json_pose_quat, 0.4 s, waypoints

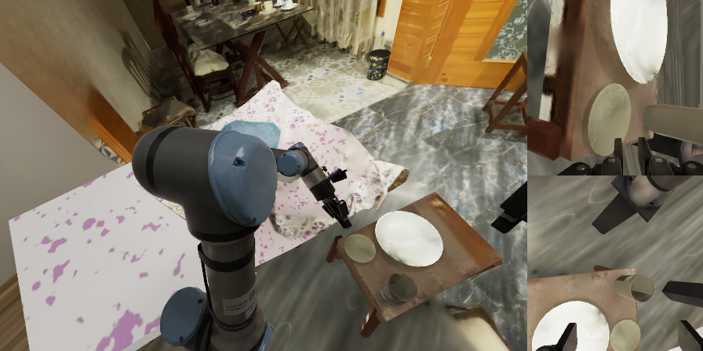R 384 -262 352, -37 16 -91, -61 70 37, 87. L 432 10 83, -44 -70 -56, -29 -48 83, 18. Camera 70 2 785, 51 41 -75, 41 -89 -20
{"right": {"position": [0.384, -0.262, 0.352], "rotation": [0.146, 0.360, -0.909, -0.148], "gripper": 0.087}, "left": {"position": [0.432, 0.010, 0.083], "rotation": [0.449, 0.850, -0.241, -0.133], "gripper": 0.018}}

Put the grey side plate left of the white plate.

{"right": {"gripper": 0.088}, "left": {"position": [0.538, 0.130, 0.092], "rotation": [0.452, 0.873, -0.163, -0.088]}}
